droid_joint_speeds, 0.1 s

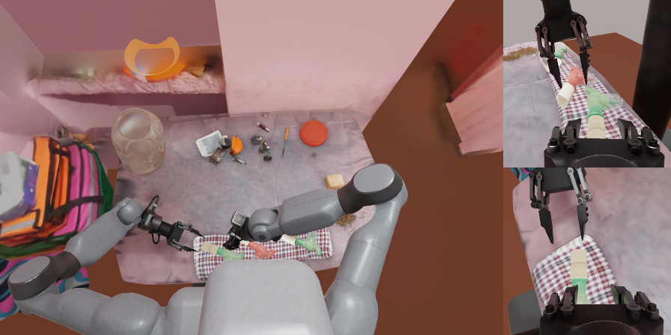R joints 28 63 -99 117 103 -24 19, 267 66 108, -2 44 -90, 92 -34 -18, 51. L joints 23 -24 48 -86 -30 -29 63, 254 173 97, -30 -82 -49, -94 35 0, 57. Camera 76 -20 1355, 36 -1 -93, -1 -100 1

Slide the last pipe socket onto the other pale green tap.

[0.31, 0.06, -0.21, -0.07, 0.08, 0.10, -0.25, 0.42, 0.00, 0.13, -0.07, -0.12, -0.07, 0.04, 0.07, 0.35]
